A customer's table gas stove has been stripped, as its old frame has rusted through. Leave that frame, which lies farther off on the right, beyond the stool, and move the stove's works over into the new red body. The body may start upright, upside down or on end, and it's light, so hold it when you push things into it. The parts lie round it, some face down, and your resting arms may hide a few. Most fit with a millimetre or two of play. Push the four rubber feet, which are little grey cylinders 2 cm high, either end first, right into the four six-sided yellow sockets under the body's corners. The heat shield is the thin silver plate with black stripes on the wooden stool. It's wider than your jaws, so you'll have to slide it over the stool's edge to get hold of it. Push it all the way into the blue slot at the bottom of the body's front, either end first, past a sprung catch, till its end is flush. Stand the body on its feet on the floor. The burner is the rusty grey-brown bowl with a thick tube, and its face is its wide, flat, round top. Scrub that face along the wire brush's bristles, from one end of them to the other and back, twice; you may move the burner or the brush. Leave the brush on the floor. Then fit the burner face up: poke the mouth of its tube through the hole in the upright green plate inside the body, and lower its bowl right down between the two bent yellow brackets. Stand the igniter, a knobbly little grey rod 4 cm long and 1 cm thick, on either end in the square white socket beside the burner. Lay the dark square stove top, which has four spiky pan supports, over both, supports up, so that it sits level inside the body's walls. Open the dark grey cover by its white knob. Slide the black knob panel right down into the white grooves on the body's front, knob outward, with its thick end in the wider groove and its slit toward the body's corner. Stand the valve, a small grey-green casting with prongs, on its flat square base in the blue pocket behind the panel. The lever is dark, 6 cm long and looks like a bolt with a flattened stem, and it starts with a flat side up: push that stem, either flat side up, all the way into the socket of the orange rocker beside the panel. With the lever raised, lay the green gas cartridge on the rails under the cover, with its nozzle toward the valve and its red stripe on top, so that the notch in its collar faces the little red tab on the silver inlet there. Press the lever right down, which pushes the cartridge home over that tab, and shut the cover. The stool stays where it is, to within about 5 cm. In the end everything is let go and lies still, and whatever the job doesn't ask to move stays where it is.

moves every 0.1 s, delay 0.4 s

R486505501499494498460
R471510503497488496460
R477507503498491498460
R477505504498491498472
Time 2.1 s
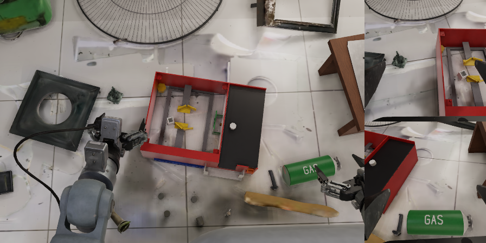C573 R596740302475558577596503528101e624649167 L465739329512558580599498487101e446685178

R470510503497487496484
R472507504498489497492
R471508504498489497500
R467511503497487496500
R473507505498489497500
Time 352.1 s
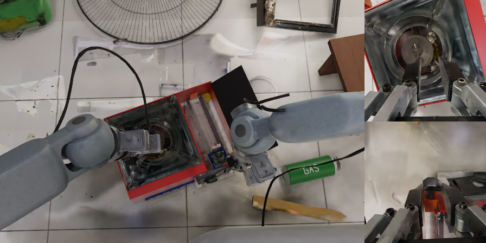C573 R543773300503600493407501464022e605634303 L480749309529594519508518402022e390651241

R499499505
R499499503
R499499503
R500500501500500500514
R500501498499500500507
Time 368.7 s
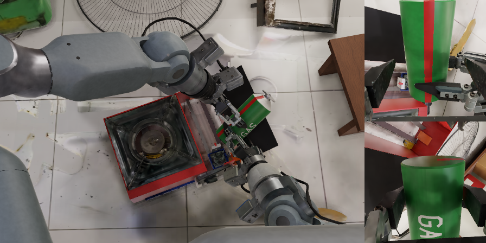C573 R534744323471552580430431520064e630677217 L538733324558580486539457419082e428620301

L504508499e512495505
L502507500
L502507500
L503506499
L502505498500500500460
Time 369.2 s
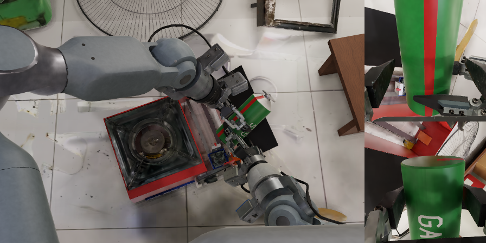C573 R534744323471552580430431520064e630677217 L541738323558580486539457419082e433621303

L500502500500500500460
L499501500500500500460
L499501499499500500460
L499501499499500500460
L499501499500500500460
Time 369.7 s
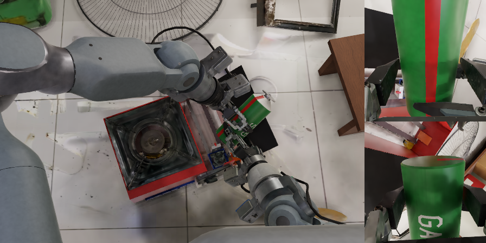C573 R534744323471552580430431520064e630677217 L542740323558580486539457419068e435621304

hold
hold
hold
hold
hold
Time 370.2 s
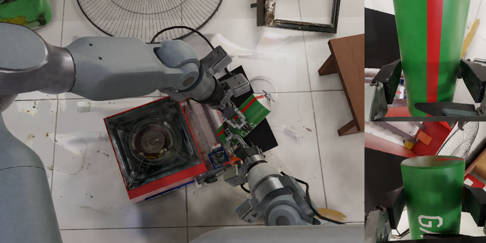C573 R534744323471552580430431520064e630677217 L542740324558580486539457419064e436621304

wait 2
R500500500500500500523
R500500500500500500523
R501500500500500500521
R502503499499500500508 L502498501
R502503499 L502497502
R501503499 L502498502
R501503499 L502498502
R501503499 L502497502
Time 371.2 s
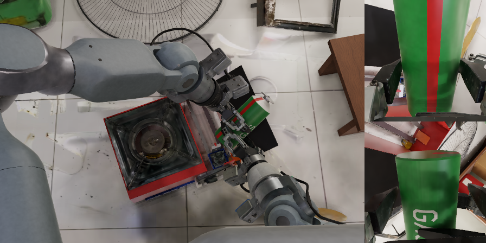C573 R534743323471552580430431519085e630677217 L542741323558580485539457419064e435622304

R501503499 L502497502
R501503499 L502498502
R501502499 L502498502
L502497502
L502497502
L502498502
L502498502
L502498502
L502497502
L502497502
L502498502
L501498502
L501498501
L502498501
L501498502
L501498502
L501498501
L501498501
L501498502
L501498502
L501498502
L501498502
L501498502
L501498501
L501498501
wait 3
R504492488
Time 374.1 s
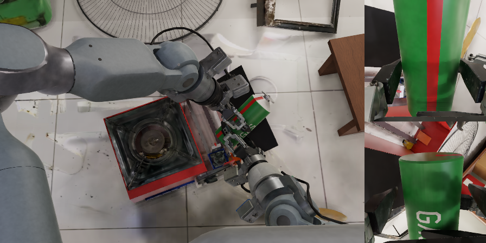C573 R534744323471552580430431520086e630676217 L542741323558580486539457419064e435622304

R509484476
R507483474
R506484473499498498500e512483480
R508485469498496496500e514479480 Le505495502
R506489478498497498500 Le505494503
R503501488496493494500 L497503501502506502490
R502510493494489490500 L495505502504512503490
R503512495494488488500 L492506506506515505490
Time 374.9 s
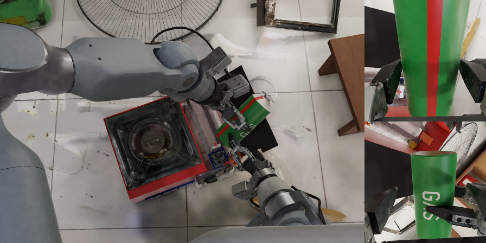C573 R539738312471554579428434519086e636669212 L542740323558580486539457419064e436621304

R501512494494487488500 L491507508507516505490
R501512494494487488460 L491507508508517505490
R502512495494487488460 L490507508508517505490
R502512494494488488461 L490506508507517505490e512500503
R502513494494488488480 L491506509507517505490e510504502
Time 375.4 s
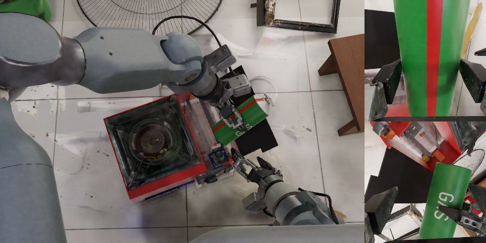C573 R541742305469566568416448512086e641664214 L540741324552583481526463411064e441618306

R501514494493487488492 L493506508507516504490
R502514495493487488500 L495505506506517504490
R502513495494488488500 L491506507507517505490
R502514494494488488500e489513514 L490506510508516505490e507504501
R502515494493487488500 L490506508507517505490e503508500
